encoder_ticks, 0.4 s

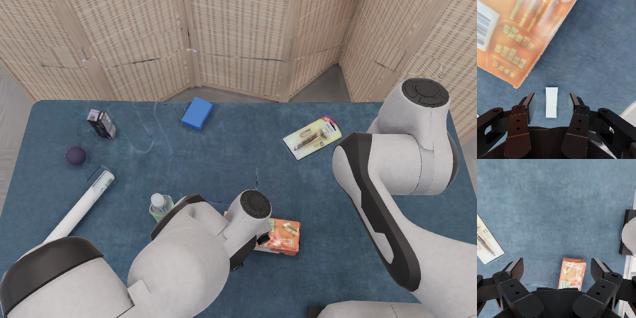R joints 0 -40 1 -154 -1 112 44, 324 -245 309, -3 -2 -100, -100 -4 3, 85. L joints 0 -13 -51 -170 -13 146 -21, 183 81 66, -14 24 -96, -88 -48 1, 42. Camera -4 36 1081, 43 1 -90, 5 -100 1
2053,1594,2059,300,2041,3318,2547,85,2052,1901,1462,109,1900,3708,1811,42

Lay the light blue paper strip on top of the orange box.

2053,1594,2059,300,2041,3318,2547,85,2048,1890,1463,105,1897,3706,1813,42
